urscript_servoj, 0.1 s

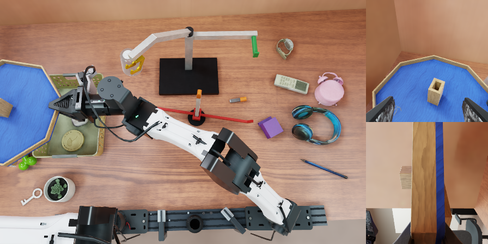R joints 57 135 111 24 -34 91, 290 360 274, -1 100 -1, -1 -1 -100, 18. L joints 85 74 94 -67 68 44, 174 487 428, 94 19 -28, 20 -98 2, 59. Camera 33 31 895, 32 0 -95, -2 -100 -1
servoj([1.0001, 2.3594, 1.9335, 0.4272, -0.5926, 1.5847]) # right
rq_move(205) # right
servoj([1.4871, 1.2839, 1.6337, -1.1744, 1.1798, 0.7623]) # left
rq_move(94) # left

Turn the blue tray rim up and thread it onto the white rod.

servoj([1.0006, 2.3606, 1.9322, 0.4265, -0.5799, 1.5788]) # right
rq_move(254) # right
rq_move(92) # left
